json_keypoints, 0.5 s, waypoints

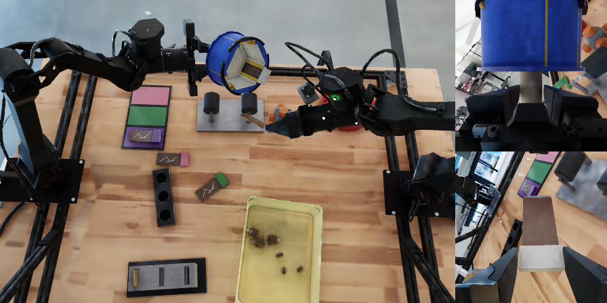R 106 -94 167, 3 86 -51, 50 -45 -74, 37. L 297 40 167, 24 -96 -16, -59 -1 -81, 30. Camera -232 -10 863, 37 3 -93, 4 -100 -1
{"right": {"points": [102.0, -197.9, 227.5, 91.7, -81.5, 188.1, 120.3, -107.4, 145.8]}, "left": {"points": [269.1, 154.6, 186.1, 282.5, 39.4, 146.4, 312.1, 39.8, 186.7]}}

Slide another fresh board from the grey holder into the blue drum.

{"right": {"points": [111.2, -178.6, 296.1, 121.1, -67.9, 249.7, 119.9, -77.1, 232.0]}, "left": {"points": [269.2, 154.6, 185.8, 291.4, 39.5, 158.3, 303.3, 39.7, 174.5]}}
